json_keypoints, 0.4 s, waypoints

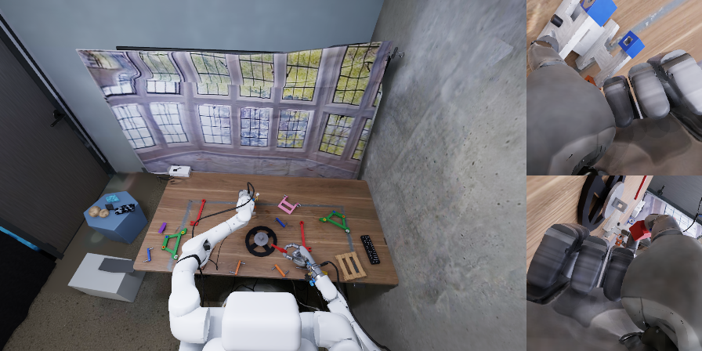R 384 -113 126, 13 96 -25, -94 20 28, 13, tips -48 -157 229, -47 -177 229, -23 -147 130, -4 -151 127, 16 -156 123. L 695 100 79, -7 25 -97, 96 27 0, 70, tips -76 128 225, -79 215 223, -30 149 127, -9 149 125, 11 154 120. Camera -87 5 1293, 65 0 -76, 2 -100 1
{"right": {"points": [368.4, -228.1, 155.5, 399.1, -116.1, 120.9, 368.1, -109.6, 130.1], "thumb": [-48.5, -156.9, 229.4], "index": [-47.2, -177.1, 229.4], "middle": [-22.7, -147.1, 130.1], "ring": [-4.2, -151.2, 127.5], "little": [15.7, -155.9, 123.4]}, "left": {"points": [704.0, 70.8, 194.7, 738.7, 112.6, 78.5, 651.8, 88.0, 78.8], "thumb": [-75.6, 127.6, 224.7], "index": [-79.1, 214.7, 223.4], "middle": [-30.1, 148.9, 127.2], "ring": [-9.2, 149.2, 124.9], "little": [10.5, 154.3, 120.2]}}

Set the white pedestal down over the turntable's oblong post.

{"right": {"points": [368.3, -228.0, 155.3, 392.9, -114.8, 122.5, 374.1, -110.9, 128.1], "thumb": [-48.4, -156.9, 229.4], "index": [-47.1, -176.8, 229.3]}, "left": {"points": [703.9, 70.9, 223.3, 718.2, 106.7, 107.1, 671.8, 93.7, 107.4]}}
